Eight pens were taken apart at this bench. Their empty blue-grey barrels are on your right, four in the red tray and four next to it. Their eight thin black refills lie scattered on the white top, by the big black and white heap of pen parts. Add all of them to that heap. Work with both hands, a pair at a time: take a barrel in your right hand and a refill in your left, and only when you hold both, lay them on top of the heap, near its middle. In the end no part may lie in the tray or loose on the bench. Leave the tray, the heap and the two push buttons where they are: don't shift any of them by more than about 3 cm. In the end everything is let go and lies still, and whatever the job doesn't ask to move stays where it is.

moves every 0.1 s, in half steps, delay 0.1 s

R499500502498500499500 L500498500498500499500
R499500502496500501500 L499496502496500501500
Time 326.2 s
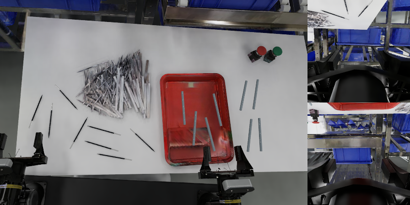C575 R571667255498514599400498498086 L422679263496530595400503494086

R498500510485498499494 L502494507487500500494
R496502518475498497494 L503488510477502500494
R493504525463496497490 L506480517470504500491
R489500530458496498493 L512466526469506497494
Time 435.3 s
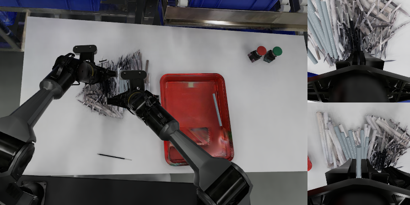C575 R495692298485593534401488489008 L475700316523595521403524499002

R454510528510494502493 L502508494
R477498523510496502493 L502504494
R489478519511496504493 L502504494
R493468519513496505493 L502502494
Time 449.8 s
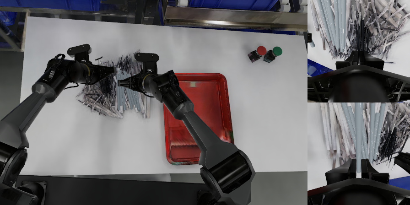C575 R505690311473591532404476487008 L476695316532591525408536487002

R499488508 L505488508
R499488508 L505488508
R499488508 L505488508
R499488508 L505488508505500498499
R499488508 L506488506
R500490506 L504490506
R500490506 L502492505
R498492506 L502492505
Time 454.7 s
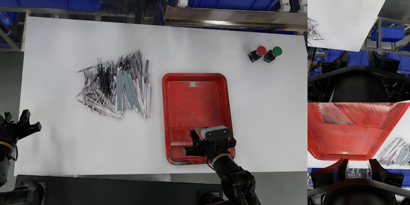C575 R560683266488575565402499482037 L415683277488565575402505481039

R516532491 L489514496505502510500
R508526501 L494508506502502505500
R505522504 L497506509
R503522503494502500500 L498506510
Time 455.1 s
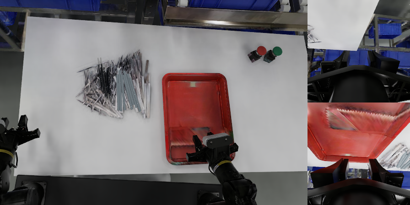C575 R561684264488574566402501481037 L414684275486564576402501481039

R503522503494502500500 L498506510
R503522503494502500500 L498508510
R505522504494502498500 L498508510
R504522506494502498500 L498508510
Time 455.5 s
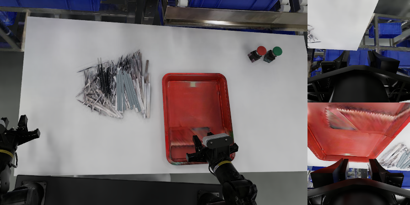C575 R561684264488574567402501481037 L414684275486563576402501481039

R504522506492504499500 L498508510
R502522505492502499500 L498508510
R503522503492502499500 L498508510
R502522505492502499500 L497506508
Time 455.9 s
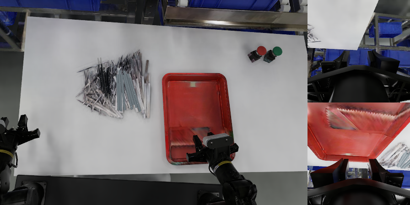C575 R562684264488573567402501482037 L414683275486562577402501481039

R502522505492502499500 L498506506
R502522505492502499500 L499508504
R502522505492502499500 L499508504
R501522504492502499500 L499508504
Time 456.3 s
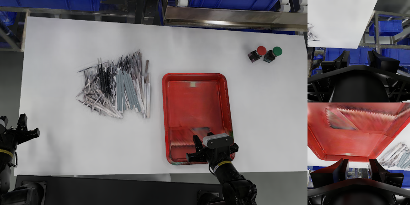C575 R562684264488573567402501482037 L414683276486561578402500482039

R501522504492502499500 L499508504
R502522505492502499500 L499508504
R502522505492500499500 L499508504
R501522504492500497500 L499508504
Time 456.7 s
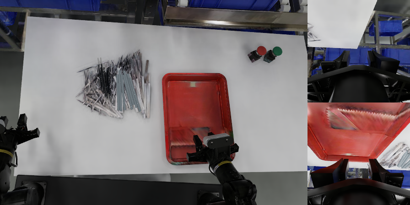C575 R562684264489573567402501482037 L414683276486561578402500482039

R501522504492500499500 L499508504
R501522504492502499500 L499508504
R501522504492502499500 L501508504
R501522504492502499500 L501508504
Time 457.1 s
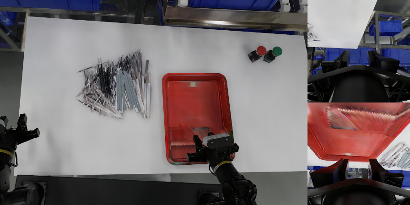C575 R562684264489573567402501483037 L414683276486561578402500482039

R501522504492502499500 L499508502
R501522504492500499500 L499508502
R501522504492500499500 L499508504
R499522504492500499500 L499508504
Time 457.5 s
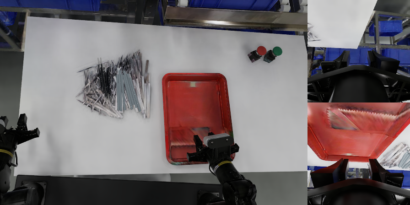C575 R562684264489573567402501482037 L414683276486561578402501482039

R501522504492500499500 L499508502
R501522504492500499500 L499508502
R501522504492500499500 L499508504
R501522504492502499500 L499508504
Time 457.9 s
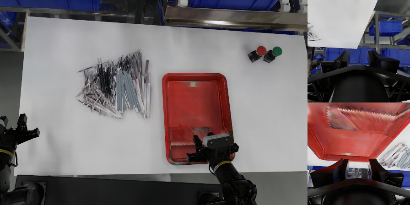C575 R561684264488573567402501481037 L414683276486561578402501481039

R503522503492502499500 L499508502
R502522505492502499500 L499508504
R501522504492502499500 L499508504
R501522504492502499500 L499508502
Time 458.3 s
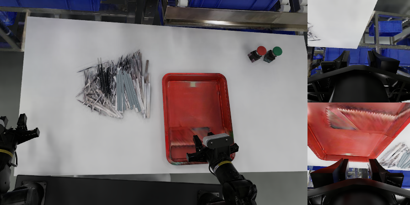C575 R562684264488573567402501482037 L414683276486561578402501481039

R501522504492502499500 L499508502
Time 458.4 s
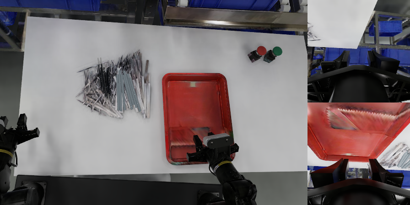C575 R562684264489573567402501483037 L414683276486561578402501481039

done
